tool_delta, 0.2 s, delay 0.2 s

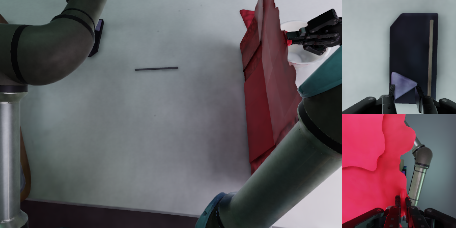R 285 522 490, -98 17 1, -17 -98 -1, 9. L -309 801 860, 0 100 0, -100 0 5, 34. Camera 867, 0 88 48, 100 0 0

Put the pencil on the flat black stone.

R500500500500500500491 L509470501500499515499
